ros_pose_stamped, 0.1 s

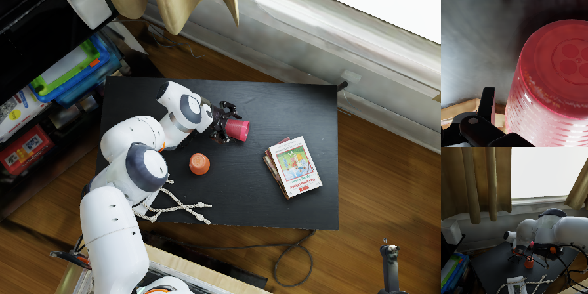R 592 7 36, 5 -74 -67, 100 7 0, 85. Camera 244 -82 1485, 18 8 -98, 35 -94 -2
pose: {position: {x: 0.5921, y: 0.0073, z: 0.0361}, orientation: {x: 0.623, y: 0.670, z: -0.277, w: 0.295}}
gripper: {position: 0.0848}

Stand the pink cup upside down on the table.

pose: {position: {x: 0.5952, y: 0.0068, z: 0.0306}, orientation: {x: 0.625, y: 0.671, z: -0.272, w: 0.293}}
gripper: {position: 0.0438}
